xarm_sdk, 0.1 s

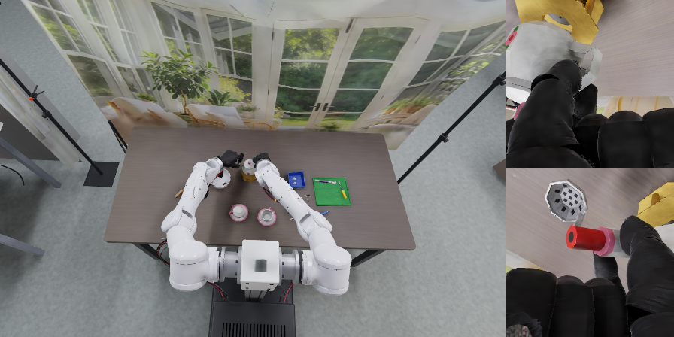R 592 -16 105, 4 27 -96, -99 12 -1, 16, tips 15 -126 193, 16 -157 188, -3 -123 118, 10 -123 107, 24 -121 99. L 605 95 109, -7 -71 -70, 99 -12 2, 7, tips -12 130 192, -16 148 189, -28 122 116, -12 121 111, 6 120 103. Camera -155 36 1408, 49 -1 -87, 2 -100 2
right.set_servo_cartesian([592.1, -16.5, 105.1, -179.4, 15.6, -96.7])
right.set_gripper_position(148)
right.move_thumb(14.9, -126.3, 193.1)
right.move_index(15.8, -157.4, 187.8)
right.move_middle(-2.6, -123.0, 118.5)
right.move_ring(10.0, -123.4, 107.4)
right.move_little(23.6, -120.5, 99.2)
left.set_servo_cartesian([604.7, 94.6, 109.1, 178.3, 45.3, 82.2])
left.set_gripper_position(69)
left.move_thumb(-12.3, 130.3, 192.2)
left.move_index(-15.6, 148.1, 189.2)
left.move_middle(-27.5, 122.4, 116.4)
left.move_ring(-11.9, 120.6, 111.3)
left.move_little(6.1, 119.6, 103.4)

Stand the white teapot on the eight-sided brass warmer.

right.set_servo_cartesian([588.9, -17.4, 92.7, -179.5, 15.6, -97.0])
right.set_gripper_position(0)
right.move_index(15.7, -157.6, 187.9)
left.set_servo_cartesian([601.2, 94.5, 95.0, 178.9, 45.1, 82.5])
left.set_gripper_position(0)
left.move_thumb(-12.6, 130.9, 192.0)
